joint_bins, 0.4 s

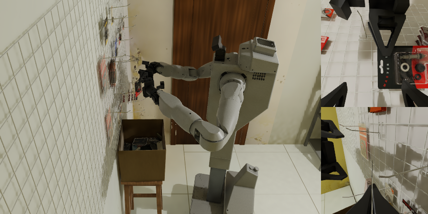R joints -49 -30 45 105 -60 -28 22, 592 116 1406, 24 97 0, 97 -24 -4, 1. L joints 74 84 -73 -126 1 -6 4, 551 189 1431, 66 -75 -4, -5 1 -100, 69. Torso joints -154. Base. Camera 107 1746 2355, 17 -81 -56, -98 -21 0

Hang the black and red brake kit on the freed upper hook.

129 128 128 126 128 129 130 0 128 128 128 128 128 128 128 198 128 128 128 128
